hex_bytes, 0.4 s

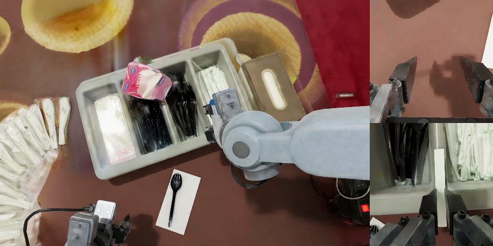R 87 649 155, -7 95 29, 95 -3 31, 10. L -177 667 -81, 4 97 26, 99 0 -15, 49. Camera 782, 0 97 25, 100 0 0

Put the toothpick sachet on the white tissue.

5D862575078D80197FFFF8047847C9800800800813
